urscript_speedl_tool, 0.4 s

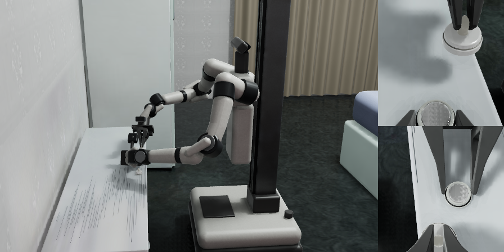R -223 771 1853, -3 67 -74, -100 1 5, 6. L -246 815 1792, 5 45 89, 100 0 -6, 28. Base. Camera 826, 0 34 94, 100 0 0

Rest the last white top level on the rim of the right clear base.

speedl(in_tool([0.017, 0.006, 0.038, 0.01, 0.03, -0.01]), a=5) # right
rq_move(246) # right
speedl(in_tool([-0.003, 0.002, 0.005, 0.00, 0.00, 0.00]), a=5) # left
rq_move(186) # left
set_base([0.000, 0.000, 0.000])
